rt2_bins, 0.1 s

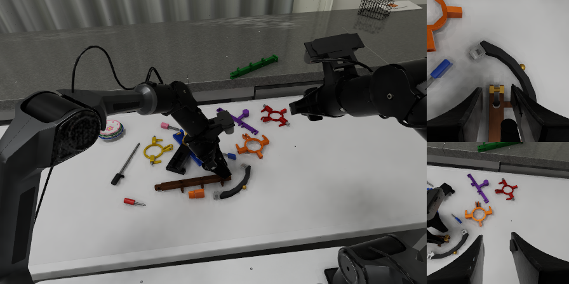R 248 -246 245, 69 10 -71, 17 -99 2, 27. L 294 -80 35, -19 -52 -83, -96 -8 27, 33. Camera -172 -31 582, 72 -4 -70, -9 -99 -4

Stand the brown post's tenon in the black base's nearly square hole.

0 128 128 128 128 128 128 186 128 127 126 128 128 128 172
